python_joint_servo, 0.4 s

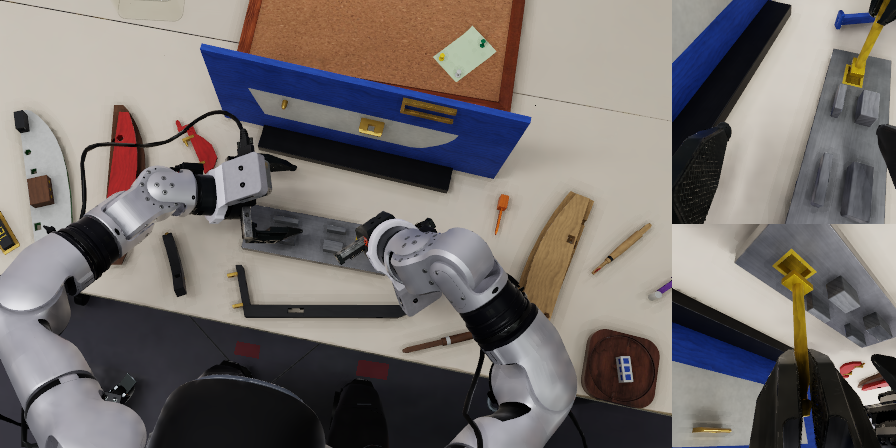R joints -64 -43 39 -6 -89 -78 24, 310 -46 86, 35 36 -87, -72 70 0, 7. L joints -60 55 -73 19 -59 -3 -38, 338 56 65, 28 -82 -50, -95 -32 0, 81. Camera 82 -54 940, 26 5 -96, 20 -98 0
right.servo_j([-1.125, -0.750, 0.675, -0.099, -1.556, -1.359, 0.426])
right.gripper.move(0.007)
left.servo_j([-1.047, 0.965, -1.274, 0.336, -1.033, -0.047, -0.667])
left.gripper.move(0.081)

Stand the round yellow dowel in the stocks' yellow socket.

right.servo_j([-1.121, -0.757, 0.711, -0.097, -1.597, -1.330, 0.386])
right.gripper.move(0.000)
left.gripper.move(0.082)
